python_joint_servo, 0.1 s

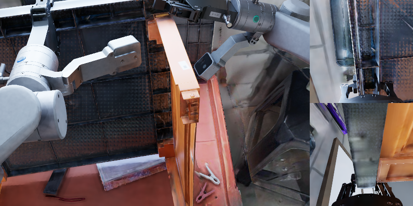R joints 76 38 -99 -61 -63 10 -64, 564 -43 419, 22 93 30, -93 10 36, 34. L joints -79 52 76 -114 10 50 -32, 581 148 414, 91 -16 -39, -38 4 -92, 34. Camera 131 88 914, 44 -12 -89, -26 -96 0
right.servo_j([1.327, 0.667, -1.727, -1.060, -1.101, 0.180, -1.112])
right.gripper.move(0.034)
left.servo_j([-1.384, 0.906, 1.332, -1.988, 0.175, 0.865, -0.562])
left.gripper.move(0.034)

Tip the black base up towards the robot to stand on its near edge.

right.servo_j([1.345, 0.666, -1.723, -1.087, -1.149, 0.256, -1.120])
right.gripper.move(0.000)
left.servo_j([-1.323, 0.978, 1.303, -2.094, 0.202, 0.906, -0.435])
left.gripper.move(0.000)
